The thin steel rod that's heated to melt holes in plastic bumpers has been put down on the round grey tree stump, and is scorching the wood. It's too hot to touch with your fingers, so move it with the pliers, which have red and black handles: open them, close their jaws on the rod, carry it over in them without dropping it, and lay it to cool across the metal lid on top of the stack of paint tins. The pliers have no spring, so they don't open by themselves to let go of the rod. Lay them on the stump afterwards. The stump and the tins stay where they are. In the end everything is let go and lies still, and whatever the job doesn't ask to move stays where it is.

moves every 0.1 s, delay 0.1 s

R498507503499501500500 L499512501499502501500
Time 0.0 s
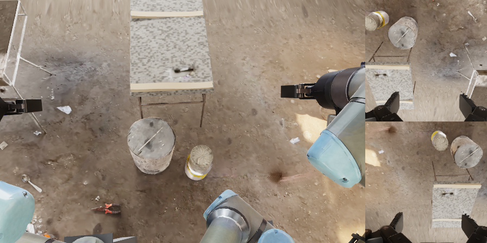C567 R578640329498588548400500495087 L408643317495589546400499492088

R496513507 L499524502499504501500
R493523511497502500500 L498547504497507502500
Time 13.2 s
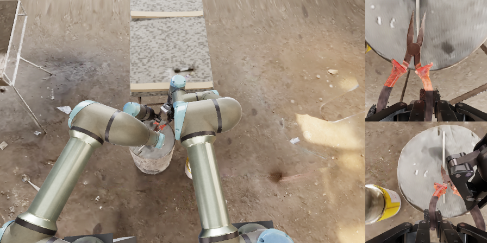C567 R493848395485596476423504564011 L476853403535589529423510563014

R500505500 L498505499
R499501503499497499490 L500502499501503502490
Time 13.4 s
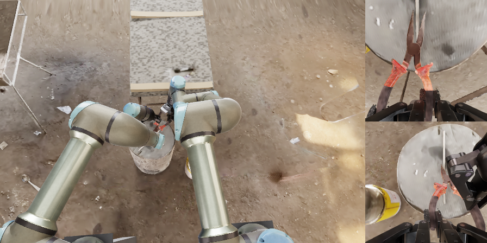C567 R493850395485596476423504564011 L475854403535589529423510563014

R497500505497494497490 L502500498503505504490
R496499506497493496490 L504500497503507505490
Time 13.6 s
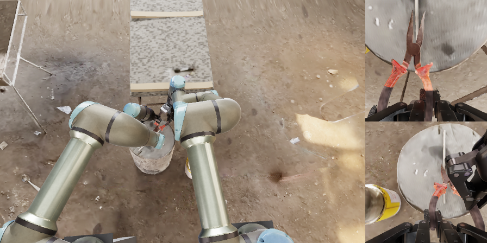C567 R492850396487596475422505563011 L476854403534589529424509564014

R495499506497494496490 L504499497503506504490
R496500504498495497490 L503500498502505503490
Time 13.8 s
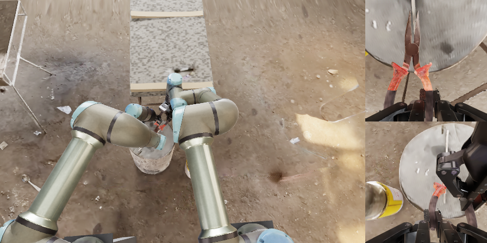C567 R492850397490596473420509559011 L477854402533590530426505567014

R496500504498496497490 L502499498503504503490
R497500503498497498490 L502499498502503502490
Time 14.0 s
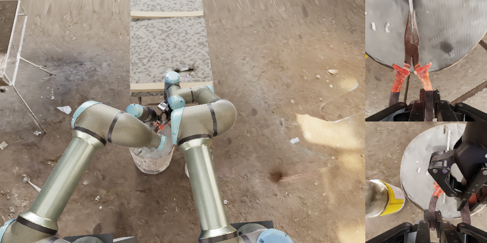C567 R491849398493595471418511556011 L477854402532590530428503570014

R497500503498497498490 L502499498502503502490
R498499503 L503499499
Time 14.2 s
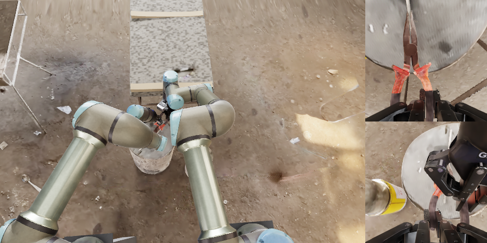C567 R491850398495595469417513555011 L477854402531590531429501571014

R498498503 L503498499
R498495502 L503495499
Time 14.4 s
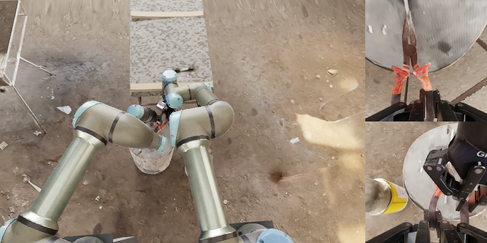C567 R491850398496595468417515554011 L477854402531590531430500571014

R499492503 L503492500
R499486504 L504486501
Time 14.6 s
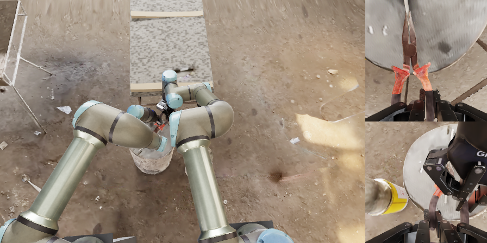C567 R491849398496595468417515554011 L477854401531590531430500571014

R500481505 L504481502
R500479505 L504480502
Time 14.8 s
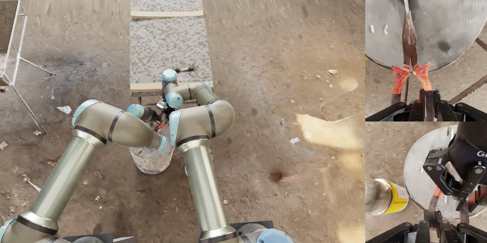C567 R491847398496595468417515553011 L477852401531590531430500571014

R500480505 L504481502
R499488504 L504488501
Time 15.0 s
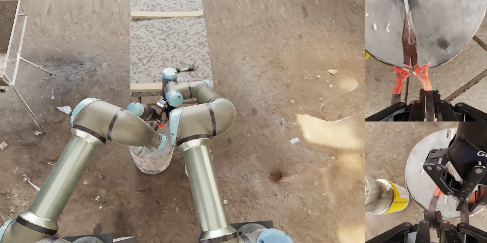C567 R491844398496595468417515554011 L477849402531590531430500571014

R499493503 L503493501
R499497503 L503498500
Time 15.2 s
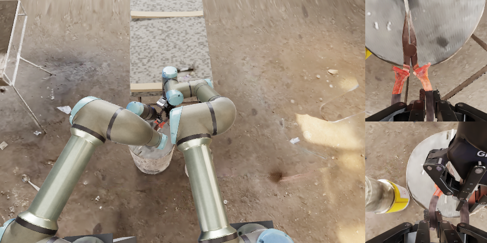C567 R491842398496595468417515554011 L477847402531590531430500571014

R499497503 L503498500
R499497503 L503498501
R499497503 L503498501
R499497503 L503498501
R498497503 L503498500
R498497503 L503498500
R498497503 L503498500
R498498503 L503498500
R498498503 L503498500
R498498503 L503498500
R498498503 L503498500
R498498503 L503498500
R510494497501501501490 L515495495500502499490
R522491492502502500490 L527492490
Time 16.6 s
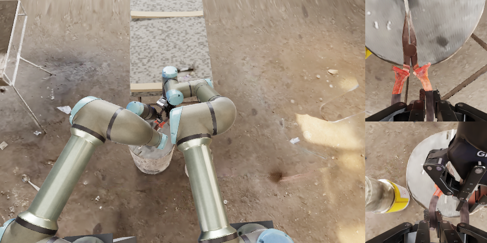C567 R491842398496595468417515554011 L478847402531590531430500572014

R543487483502504499490 L548488482501505498490
R554486479503506499490 L559487478502506498490
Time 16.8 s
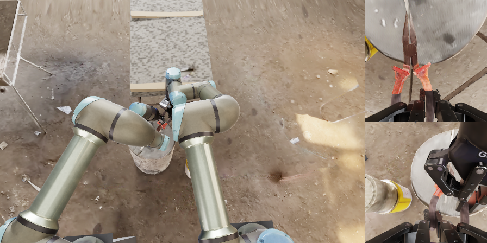C567 R497841396496595469418515555011 L483846400532590530431500573014

R564488474503507499490 L570489473503508498490
R565490474503507499490 L571491473503507498490
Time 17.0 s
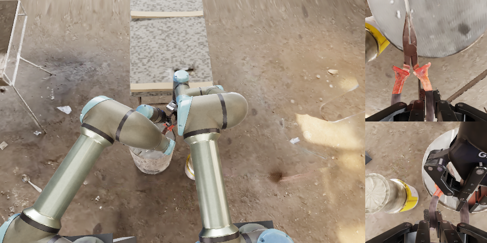C567 R508839391496595470420515559011 L494844395534589530434500575014

R565493473503506498490 L571494472502507498490
R565493473503506498490 L571494472502507497490
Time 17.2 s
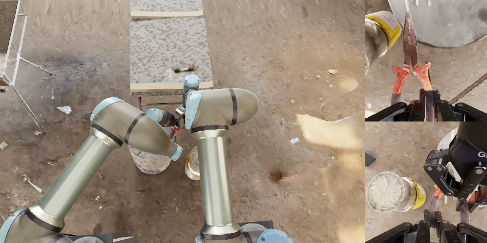C567 R520838385496596472423515562011 L507843390536588530438499578014

R565494472503506498490 L570495471502507498490
R565494472503507499490 L571495471502507497490
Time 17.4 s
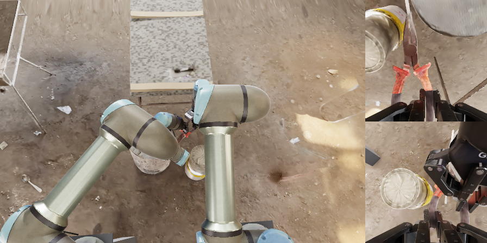C567 R532837379496596473426515565011 L519842385539588529441499581014

R565495472503507499490 L571496471502507498490
R565495473503506498490 L570496471502507497490
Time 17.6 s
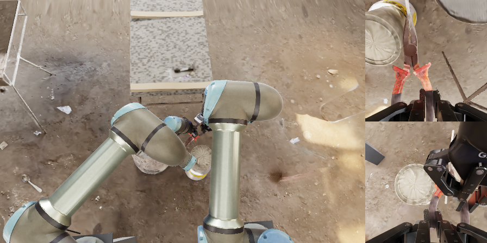C567 R544837374496597475429515569011 L532841380541587529444499583014

R559498475502505498490 L564499473502506498490
R553500478502505498490 L558501475502506498490
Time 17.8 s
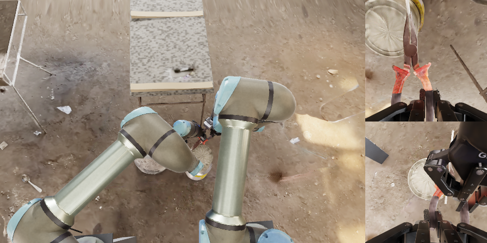C567 R556836368496597476432515572011 L544841375543586528448498585014

R537506485502504499490 L542507482502504499490
R525510491502503500490 L529511487501503499490
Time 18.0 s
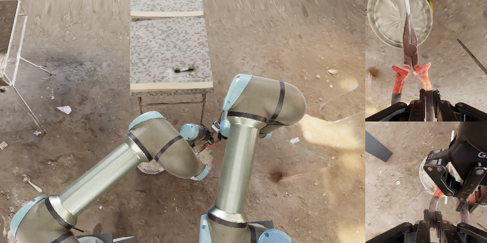C567 R565837364496597477434515574011 L553842371545585528450498587014

R510513498 L514514493
R504512500 L507514495
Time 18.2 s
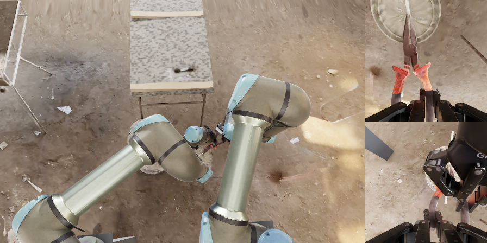C567 R569839362496597478435515575011 L558844370545585528451497587014

R499509502 L503510497
R499507502 L502508497
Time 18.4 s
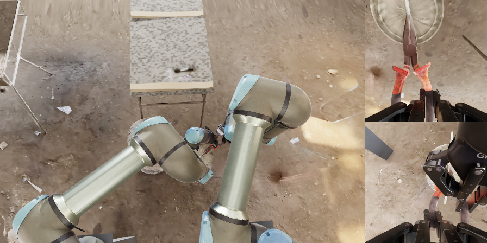C567 R570841362496597478436514575011 L558846370545585528451497587014

R499504502 L502504498
R499502502 L502502498
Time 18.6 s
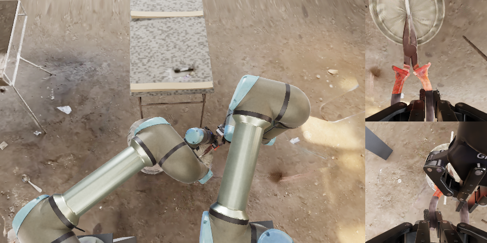C567 R570842362496597478436514575011 L558847370545585528451497587014

R500501499502502501490 L500501499498499498490
R500501498503503502490 L499501499497498497490
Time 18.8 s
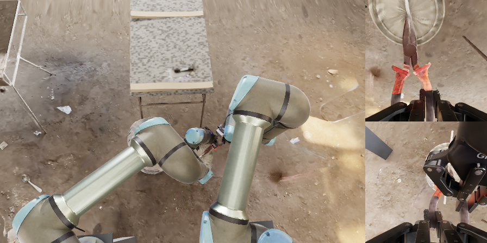C567 R570842362496598478436514575011 L558847370546585528451498587014

R501501496504505503490 L498502501496496497490
R502501495504505503490 L496502503496496498490
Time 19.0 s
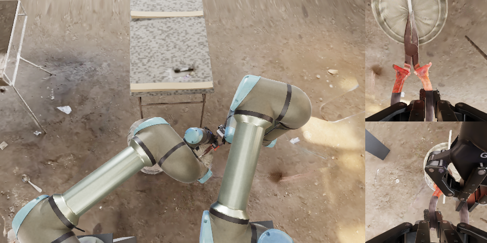C567 R570842361494598481437512577011 L559847369547584527450501587014

R502501494504505503490 L496502503496495498490
R502502494504504502490 L495502503496496498490
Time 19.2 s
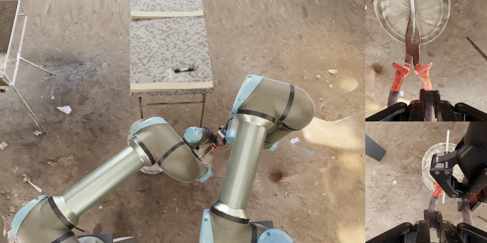C567 R571842361492598483440508579011 L558848370547584526448503585014

R502501497502502501490 L496502502497497499490
L497501501
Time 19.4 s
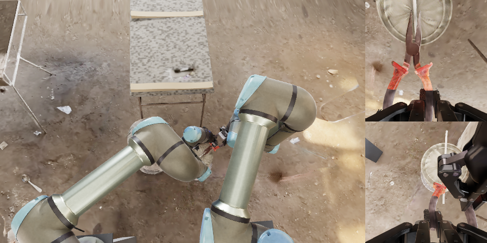C567 R571843360490598486441506581011 L558848370548584525446506584014

hold
hold
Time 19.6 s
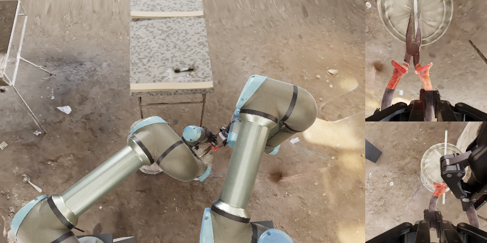C567 R571843359490598486442506581011 L558848370548584525445507583014

hold
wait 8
R501498500500500500523 L499498501
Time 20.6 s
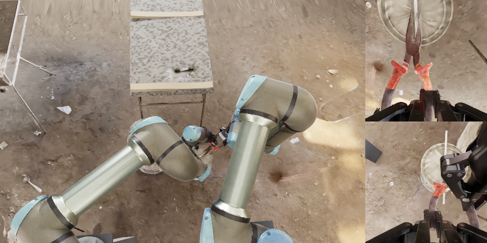C567 R571843359490598486442506581011 L557848370548584525445507583014

R501495500500500500523 L499495501
R501490500500500500523 L499490501
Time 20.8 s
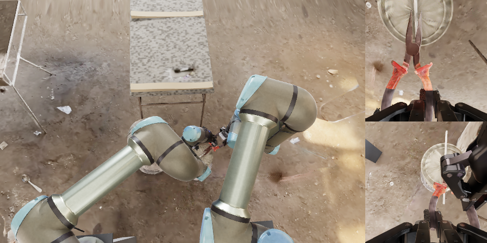C567 R571843359490598486442506581015 L557848370548584524445507583014

R500486501500500500515 L500485502
R499483500 L500481502
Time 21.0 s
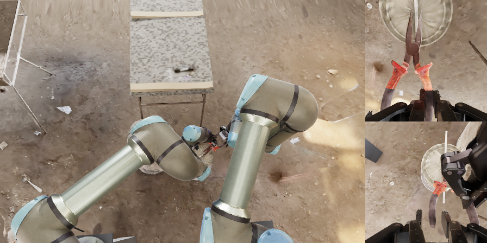C567 R571841359490598486442506581033 L557847370547585524445507583014

R499481500 L500479502
R501471502 L492480504500500501490
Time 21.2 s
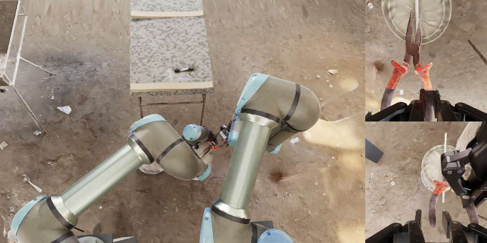C567 R571838359490598486442506581034 L557844370547585524445507583014

R503463505 L485481507498500503490
R505447508 L462496512494500509490
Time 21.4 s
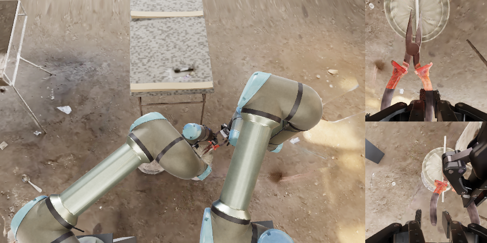C567 R571833360490598486442506581034 L555840370547585524445507583014

R506437509 L447508516491500513490
R506432510500500500527 L433519520489500515490
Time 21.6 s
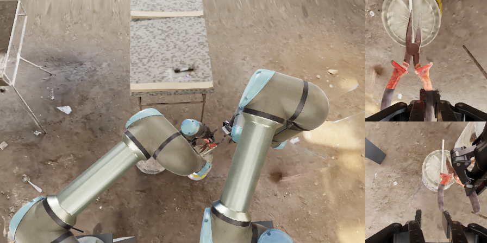C567 R572823361490598486442506581034 L548840372541589520445507583014

R506435509500500500527 L432520520488500515490
R505451506500500500540 L431521521488500516490
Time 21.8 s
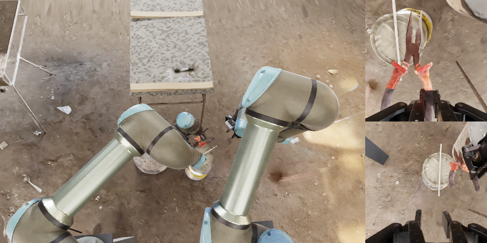C567 R574811363490598486442506581041 L536844375532594513444508582014

R504463505501500500540 L432521521488500516490
R501483502500500500527 L432521521489500516490
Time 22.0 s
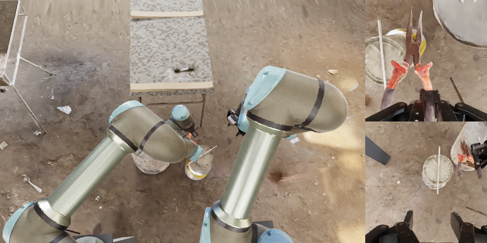C567 R575802364490599486442506581066 L523848379522597505443508582014

R500492501500500500515 L430523520488500516490
L429523519488500517490
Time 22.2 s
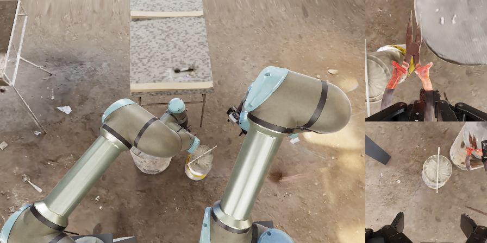C567 R575799365490599486442506581086 L510852383512599498442509581014

L429523519488500517490
L431524518489500516490
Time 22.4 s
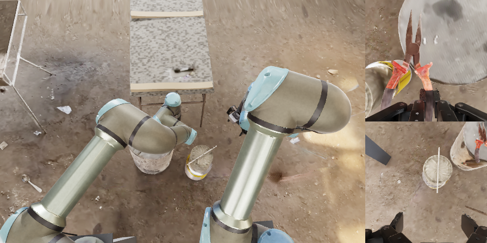C567 R575798365490599486442506581087 L497856386501599490441509580014

L432525518489500515490
L446527514491500512490
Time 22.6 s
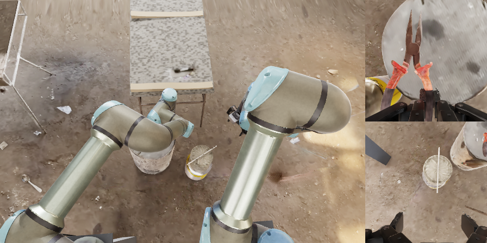C567 R575798365490599486442506581087 L485861389491598483440509580014

L459529509493500509490
L479527503496500505490
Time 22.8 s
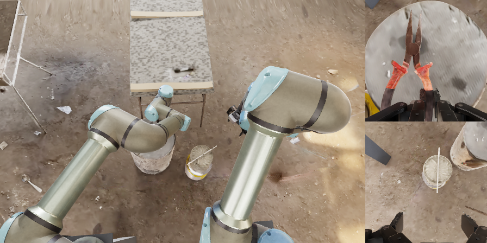C567 R575798365490599486442506581087 L475866392483596477440509579014

L488524501
L497518499
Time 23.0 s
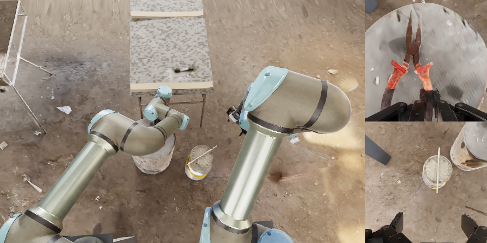C567 R575799365490599486442506581087 L472871392481595475439509579014

L498514499
L498509499
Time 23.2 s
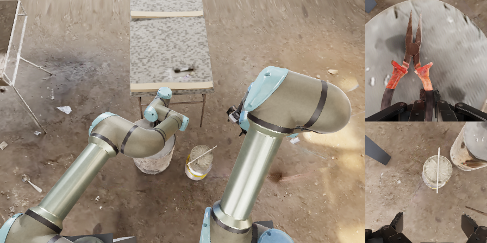C567 R575799365490599486442506581087 L471874392480595475439509579014

L498507499
L499504500
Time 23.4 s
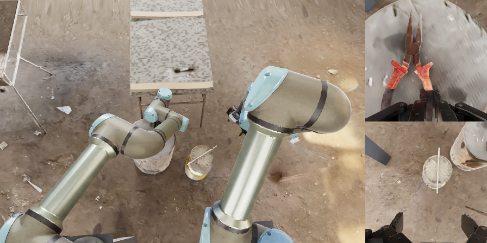C567 R575799365490599486442506581087 L471875392480595475439509579014

L499502501
hold
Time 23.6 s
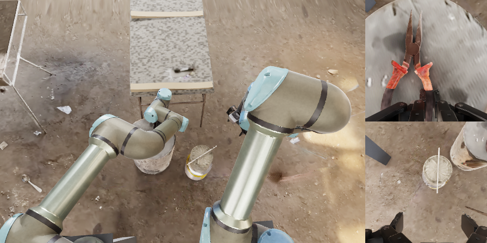C567 R575799365490599486442506581087 L471876392480595475439509579014

hold
L499500500500500500522
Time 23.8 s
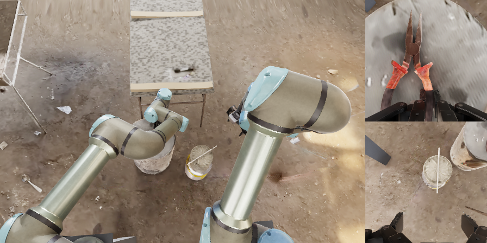C567 R575799365490599486442506581087 L471876392480595475439509579014

L499499500500500500522
L499499500500500500522
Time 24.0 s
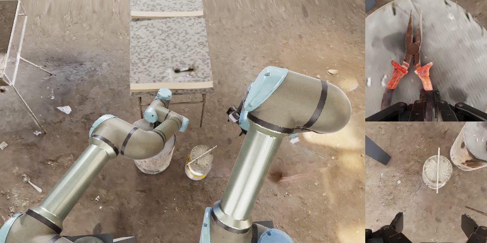C567 R575799365490599486442506581087 L471876392480595475439509579018

L500499501500500500513
L501488503
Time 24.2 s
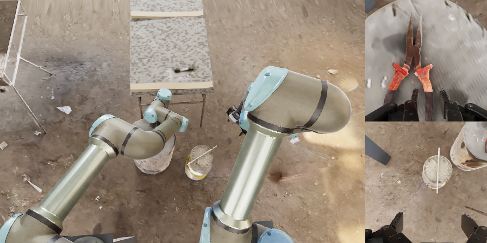C567 R575799365490599486442506581087 L471876391480595474439509579035

L502479503
L498460502
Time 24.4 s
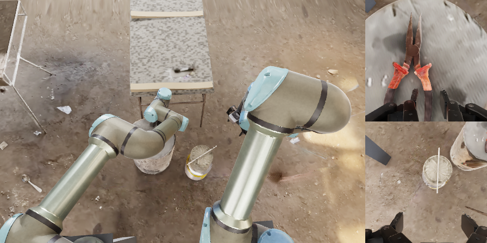C567 R575799365490599486442506581087 L471874392480595474439509579035

L495448503
L485441502501500500527
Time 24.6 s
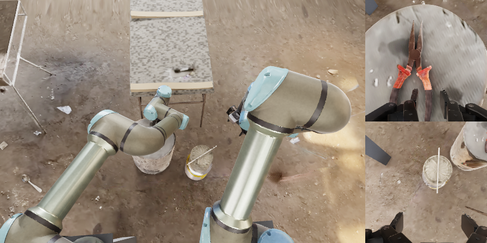C567 R575799365490599486442506581087 L470867392480595474439509579035

L478444501501500500527
L477457500500500500540
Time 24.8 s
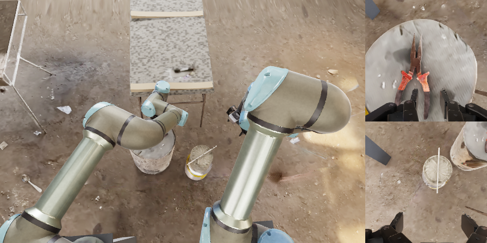C567 R575799365490599486442506581087 L468856392480595475439508579041

L482468500500500500540
L491486499500500500528
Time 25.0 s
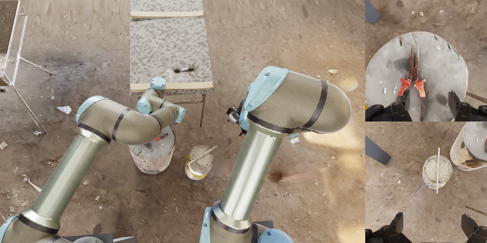C567 R575799365490599486442506581087 L463849392480595475439508579066

L496494499500500500515
hold
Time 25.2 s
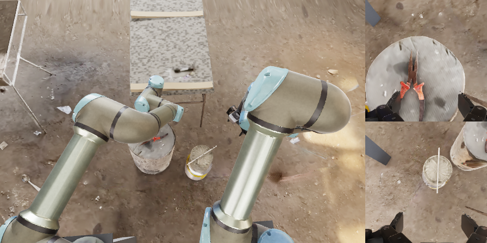C567 R575799365490599486442506581087 L462846392480595475439508579086

hold
hold
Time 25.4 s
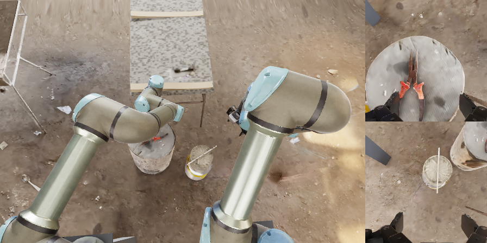C567 R575799365490599486442506581087 L462846393480595475439508579088

hold
hold
